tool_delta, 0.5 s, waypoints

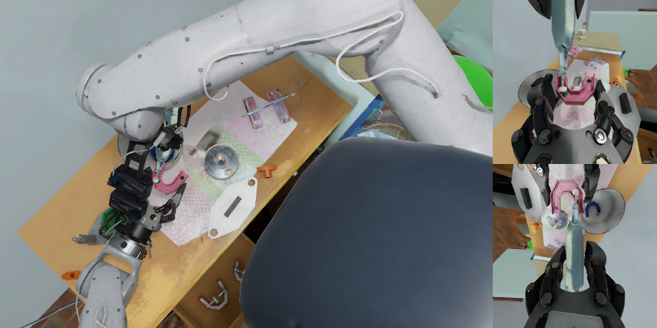R -162 744 199, 3 100 2, -90 2 44, 36. L -173 833 136, 42 12 90, 91 -2 -42, 70. Camera 1087, 0 98 20, 100 0 0

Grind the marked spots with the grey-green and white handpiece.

R502500510500500500464 L499500499500500500459
